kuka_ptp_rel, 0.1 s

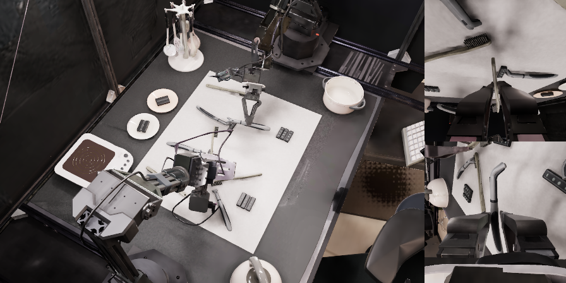R joints -8 1 52 -59 -21 125, -6 -60 80, -20 76 -62, 30 -56 -77, 10. L joints -3 0 51 75 12 86, 32 90 56, 21 -61 -77, 95 32 0, 3. Camera -244 589 989, 27 -49 -83, -88 -48 0

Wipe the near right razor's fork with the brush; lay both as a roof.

R: GRIP(0.0)
L: PTP_REL {A1 0.12, A2 0.13, A3 -0.08, A4 0.15, A5 -0.07, A6 -0.11}
L: GRIP(0.0)
